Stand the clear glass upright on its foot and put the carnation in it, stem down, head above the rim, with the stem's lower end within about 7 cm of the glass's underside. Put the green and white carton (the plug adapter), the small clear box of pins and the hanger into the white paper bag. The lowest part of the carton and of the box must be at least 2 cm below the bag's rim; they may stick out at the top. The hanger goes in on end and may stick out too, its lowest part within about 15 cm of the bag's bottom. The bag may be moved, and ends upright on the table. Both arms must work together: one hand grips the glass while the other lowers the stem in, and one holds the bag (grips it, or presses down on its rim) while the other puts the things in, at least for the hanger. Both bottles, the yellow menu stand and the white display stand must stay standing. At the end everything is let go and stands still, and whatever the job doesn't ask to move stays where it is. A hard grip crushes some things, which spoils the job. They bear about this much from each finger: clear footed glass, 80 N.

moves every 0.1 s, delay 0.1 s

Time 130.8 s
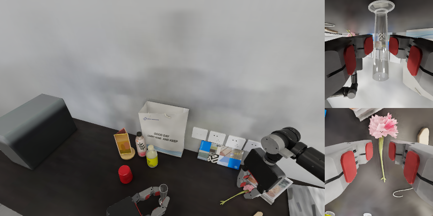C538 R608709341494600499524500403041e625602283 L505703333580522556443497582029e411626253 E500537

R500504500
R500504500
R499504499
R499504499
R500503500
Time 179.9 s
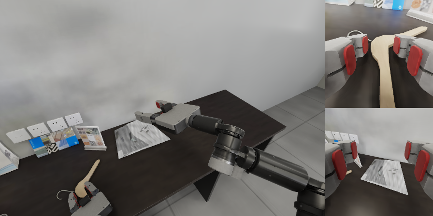C538 R484615397438537569574500567106e596597293 L392711345435542563570502571057e431617263 E500537

hold
hold
hold
hold
hold
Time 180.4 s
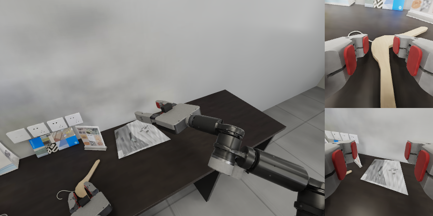C538 R484615397438537569574500567106e596597293 L392711345435542563570502571064e431617263 E500537

hold
hold
hold
hold
L500501500
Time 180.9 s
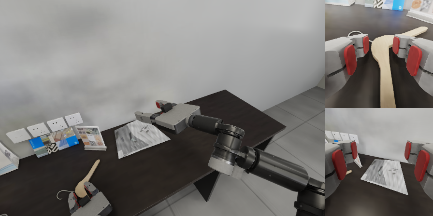C538 R484615397438537569574500567106e596597293 L392711345435542563570502571058e431617263 E500537

L500501500500500499505
L500501500
hold
L500501500500500500506
hold
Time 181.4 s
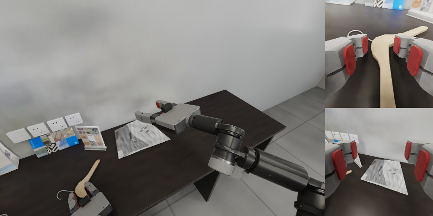C538 R484615397438537569574500567106e596597293 L393711345435542563570502571060e431617263 E500537

L500501500
L500502500500500500506
hold
L500502500
L500502500500500500506
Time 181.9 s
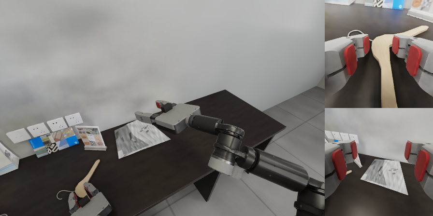C538 R484615397438537569574500567106e596597293 L392712345435543563571502571063e431617263 E500537

hold
L501501500
L501502500500500500505
L500502500
L500501500e497506500
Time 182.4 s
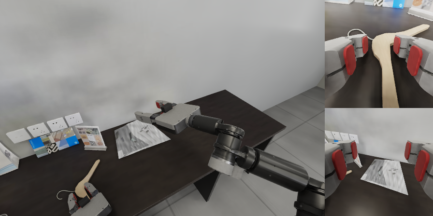C538 R484615397438537569574500567106e596597293 L392712345435543563571502571058e431617263 E500537

L500502501e498506499
L500504500
hold
L500500500500500500505
hold
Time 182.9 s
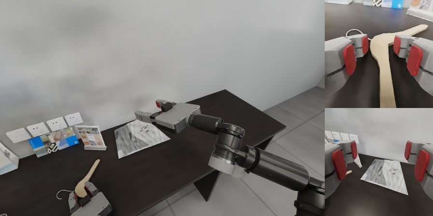C538 R484614397438537569574500567106e596597293 L393712346436543564571502570059e431617263 E500537

hold
hold
hold
hold
hold
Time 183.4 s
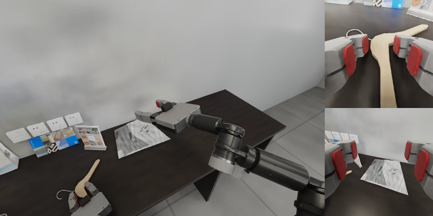C538 R484614397438537569574500567106e596597293 L392712346436543564571502570062e431617263 E500537

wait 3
L500500500500500500477
L501500500500500500477
L501500500500500500507
hold
L500501500500500500509
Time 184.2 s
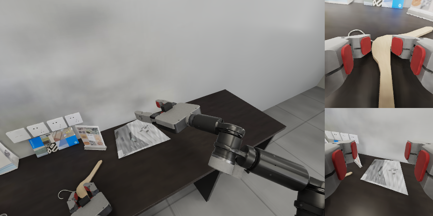C538 R484614397438537569574500567106e596597293 L392712346436543563571502570039e431617263 E500537

hold
L500500501500500500506
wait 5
L500501500
L500502500
L500491500
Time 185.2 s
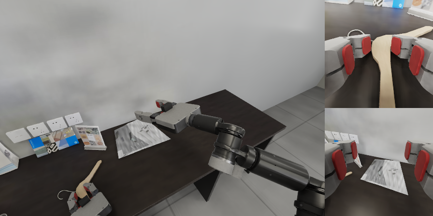C538 R484614397438537569574500567106e596596293 L392712346435543563571503571038e430616263 E500537

L501479500
L501464500
L500455500
R500503499e501503501 L499452499e425542456
R500506500e501507501 L487439498e434539457
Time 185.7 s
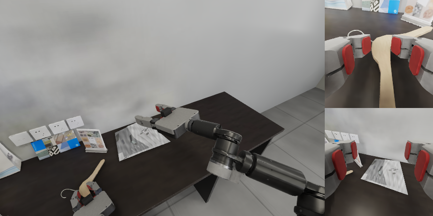C538 R483620392438537569574500567106e594601286 L395709341437544564572503569038e422622255 E500537

R499508500 L485446498e456522470
R500505500 L487466496e477508483
L495494497
hold
hold
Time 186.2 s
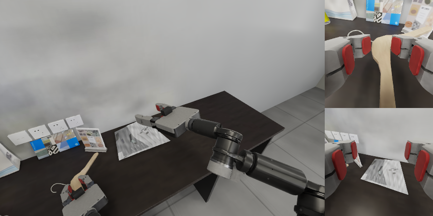C538 R483621396438537569575500567106e594601290 L391694345436543564571503570038e408629250 E500537

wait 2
L505489505500506505500
L510477509499512511500
L513474510499513513500
L513475510500513512500e492504484
L513474510499514512500e489504480
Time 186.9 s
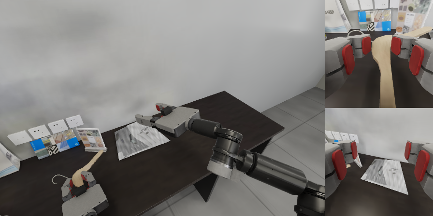C538 R483621396438537569575500567106e594601290 L397683350443533575582516556038e404630248 E500537

L509476507499513512500
L511475508500513512500
L513474509499513513500
L512474510499513513500e482501486
L512474510499513512500e481500482
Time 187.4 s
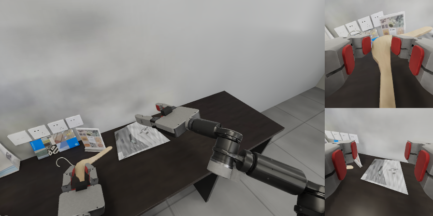C538 R483621396438537569575500567106e594601290 L403669355456522587587537534038e394630243 E500537

L509475508499512512500
L511475509500513512500
L512474510499514513500
L512474510499514513500e474494487
L511474510499513512500e476494484
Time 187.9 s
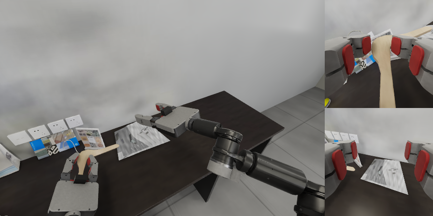C538 R483621396438537569575500567106e594601290 L410655360475515596581557512038e381628239 E500537

L508475508499512512500
L511474509500513512500
L511474510500514513500e472488495
L511473510499514513500e474487493
L508473509499512512500
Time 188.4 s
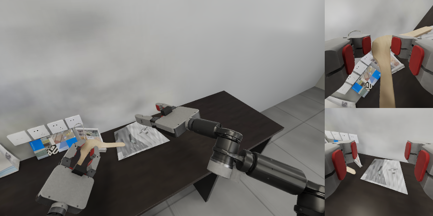C538 R483621393438537569574500567106e594601288 L415641362496513599566575493038e366622235 E500537

L511474510499513512500
L512474510499513513500
L512473510500513513500e474478507
L512473510500514512500e474475509
L510473510499513512500
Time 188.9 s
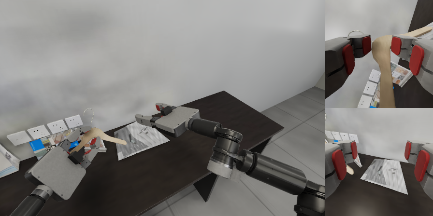C538 R483621393438537569574500567106e594601288 L422628367517516597543588478038e351609240 E500537

L511472510499513513500
L512472511500513513500
L511473511500513513500
L511472511499513513500
L511471511500514513500
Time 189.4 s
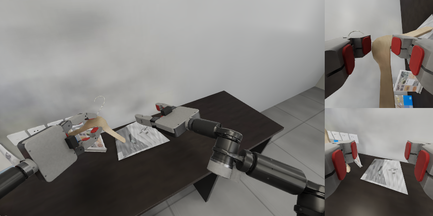C538 R483621393438537569574500567106e594601288 L428613373536524590514594470038e339586252 E500537

L510471511500514513500e490440512
L509471512500512513500
L510469512500512513500
L512469511500513512500
L512467512500513512500
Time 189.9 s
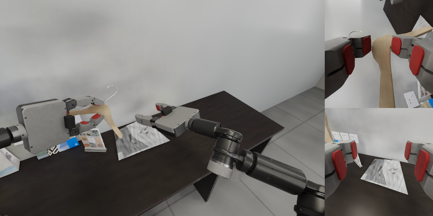C538 R483621393438537569574500567106e594601288 L435600378550536579483593468038e336560260 E500537

L513467512500513512500
L517468509499515513500
L523465507498519514500e522473532
L529460505498522515500e530472539
L537455501498525516500e541484552
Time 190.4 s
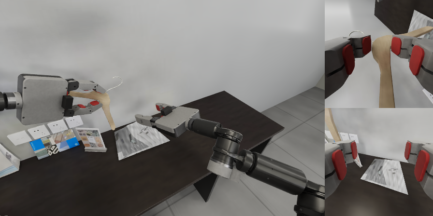C538 R483621393438537569574500567106e594601288 L434591387552548571460587471038e344553271 E500537

L545448497498527516500e558500566
L549448494497527514500e588518578
L538467492498517505500e565516551
L524490491497508499500e531508521
L507498497
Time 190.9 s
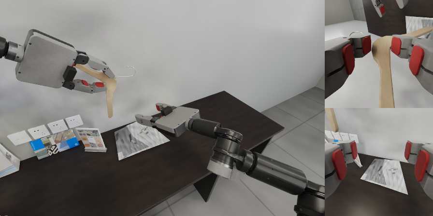C538 R484621394438537569575500566106e594601288 L448576387560560553438577483038e365554291 E500537

hold
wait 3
B500505502
B500510503
B500514504
B500518504
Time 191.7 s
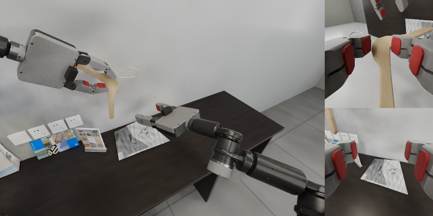C538 R482621396438537569574500567106e593601290 L446575389560559553439577483038e365554294 E500537

B500519505
B499520505
B499520505
B499520505
B500520504
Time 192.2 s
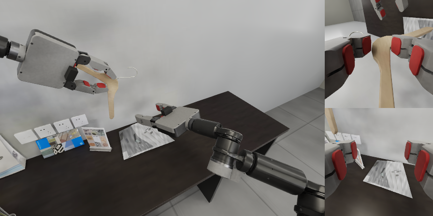C538 R483620393438537569574500567106e594600288 L447574387560559553439577483038e366553292 E500537

B500520504
B500519505
B500519505
B499519505
B499519504
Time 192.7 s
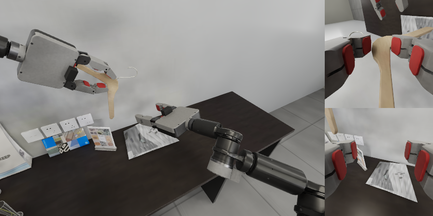C538 R481619394437537568573500568106e593599290 L445573387560559554439577482038e366552291 E500537

B499520504
B500520505
B500520505
B500520505
B500520505
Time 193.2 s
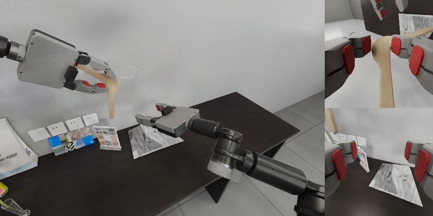C538 R480622396438537569574500567106e591602290 L444576389560559553439577483038e363555294 E500537

B500520504
B500520504
B499519505
B499519505
B499519505
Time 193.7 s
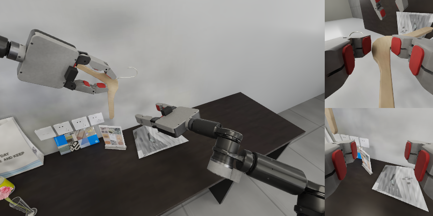C538 R482620395438537569574500567106e593600290 L446574388560559554439577483038e366553293 E500537

B500520504
B500520504
B501520505
B501520505
B501519505
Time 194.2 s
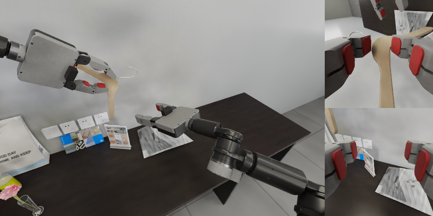C538 R482621394437537568574500567106e594601289 L446575387560559554439577483038e366554292 E500537

B501519504
B500519504
B500520505
B500520505
B501520505
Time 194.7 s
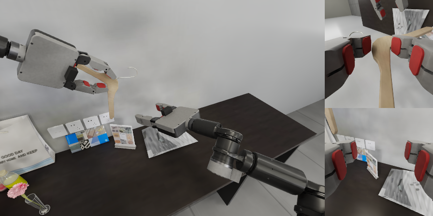C538 R481620394437537568574500567106e592600289 L445575387560559554439577483038e365553292 E500537

B501520505
B501520504
B501520504
B501519504
B501519505
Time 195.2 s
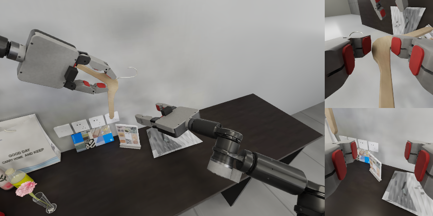C539 R483623395438537569574500567106e594603289 L447578388560559553439577483038e366557293 E500537

B501519505
B500519504
B500520505
B500520505
B501520504
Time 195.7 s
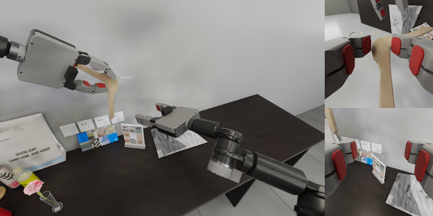C539 R481622394439537570576500565106e589602286 L444576388561559552438577484038e362555295 E500537

B501520505
B501520505
B501520504
B501520504
B501519505
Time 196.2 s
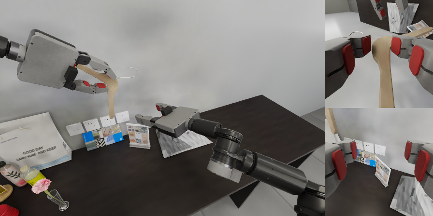C539 R480625390437537568574500567106e592605285 L445579383560559554439577483038e365558287 E500537

B501519505
B501519505
B501519505
B501520504
B501520504
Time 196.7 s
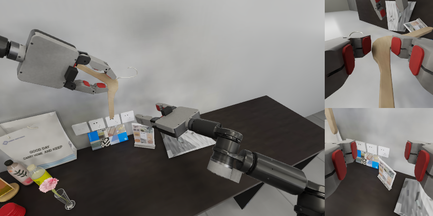C538 R482618395437537568574500568106e593598290 L446573387560559554439577482038e366552292 E500537

B502520505
B502520505
B502520505
B502519504
B502519504
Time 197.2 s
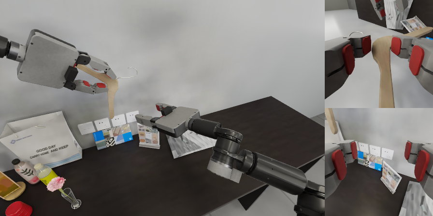C538 R482621395438537569575500567106e592601290 L446575389560559553439577483038e365554294 E500537

B502519504
B502519505
B501520505
B501520505
B501520505
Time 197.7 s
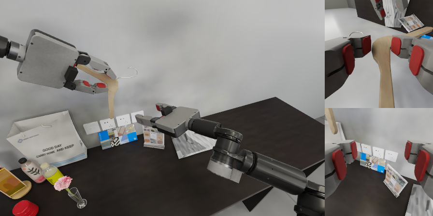C538 R483619390437537568574500567106e594599286 L447573383560559554439577483038e367552288 E500537

B502520504
B502519504
B502519505
B502519505
B502520505
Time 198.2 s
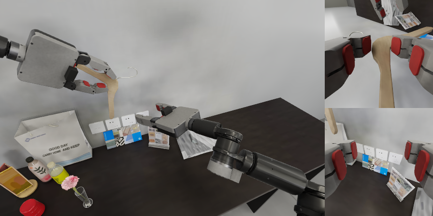C538 R480618394438537569574500567106e591598289 L444572387560559553439577483038e364551292 E500537

B502520505
B502520504
B502520504
B502520505
B502519505
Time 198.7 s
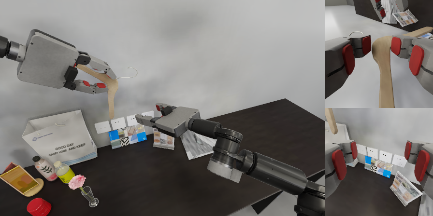C538 R483621395438537569574500567106e594600289 L447575388560559553439577483038e367554293 E500537

B502519505
B502519504
B502519504
B502520505
B502520505
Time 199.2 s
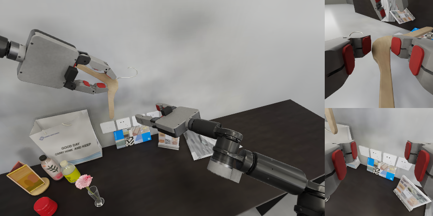C538 R481619396438537569574500567106e592599290 L445574389560559553439577483038e365553294 E500537

B503520505
B503520505
B503519504
B503519504
B503519504
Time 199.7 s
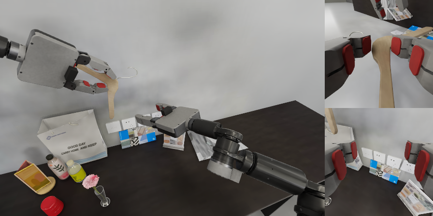C538 R479619398438537569574500567106e590599293 L443573391560559553439577483038e362552297 E500537

B503519505
B503519505
B503520505
B503520505
B502520505
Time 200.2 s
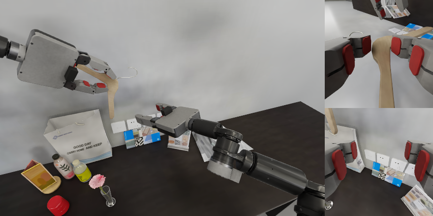C538 R481619396438537569575500566106e591599290 L445573390561559553439577483038e364552296 E500537

B502520504
B502519504
B503519504
B503519504
B503519505
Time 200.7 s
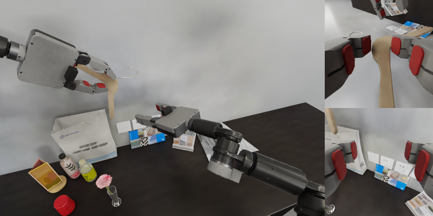C538 R479619392438537569574500567106e591599287 L444573385560559553439577483038e363552290 E500537

B503519505
B503520505
B503520505
B503520504
B503520505
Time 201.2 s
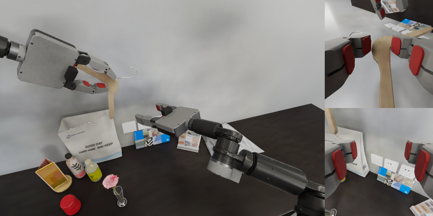C538 R481621395437537568574500568106e593601291 L445575388560559554439577482038e366554292 E500537

B503519505
B503519505
B503519505
B504519504
B504519504
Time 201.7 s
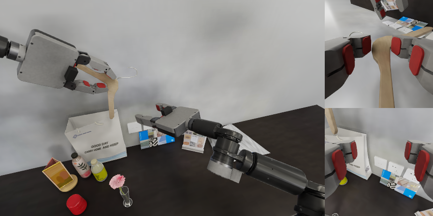C538 R484619393438537569574500567106e594599287 L448573386560559553439577483038e367552291 E500537

B504519504
B504519505
B504519505
B504519505
B504520505
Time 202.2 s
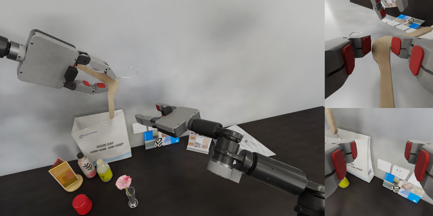C539 R480622394438537569574500567106e591602289 L444576387560559553439577483038e363555292 E500537

B504520504
B504520504
B504519505
B503519505
B503519505
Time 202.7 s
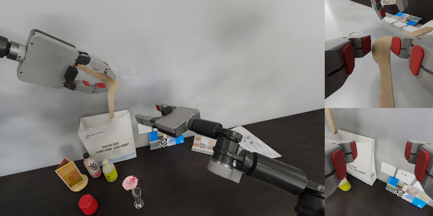C539 R482622395437537568574500568106e594602291 L446576388560559554439577482038e366555292 E500537

B503519505
B504519504
B504519504
B504519505
B504519505
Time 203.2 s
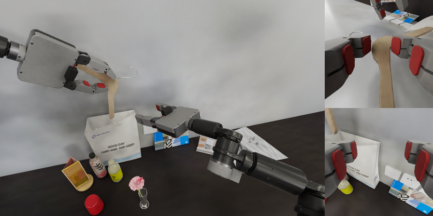C539 R481620392437537568574500568106e593600288 L445575385560559554439577482038e365553289 E500537

B504520504
B504520504
B504520505
B504519505
B504519505
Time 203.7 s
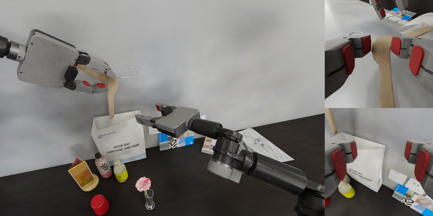C537 R480617394437537568573500568106e593597291 L444572387559559554439577482038e366550291 E500537

B504519505
B503514503
B502509502
B501505501
hold
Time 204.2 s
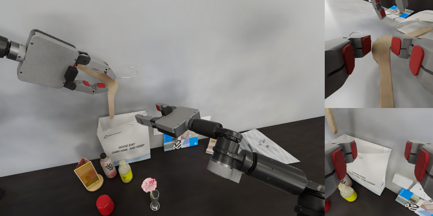C539 R483623395438537569575500566106e593602289 L447577388561559553439577483038e366556294 E500537

hold
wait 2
R494503502500499500460
R490505505500498500460
R489506506500498500460
R489506506500498500460e483503496
